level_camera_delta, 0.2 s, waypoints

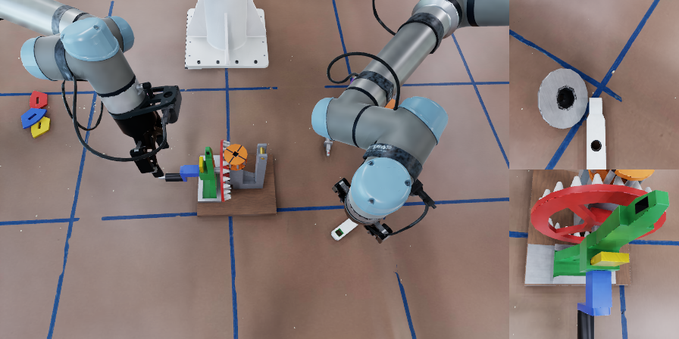R -182 676 339, 23 94 -26, 2 -28 -96, 86. L 267 708 228, 24 96 17, 58 0 -81, 87. Camera 804, 4 90 43, 100 -4 0

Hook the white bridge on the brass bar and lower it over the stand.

R500500500500499500501 L506502498500498500501
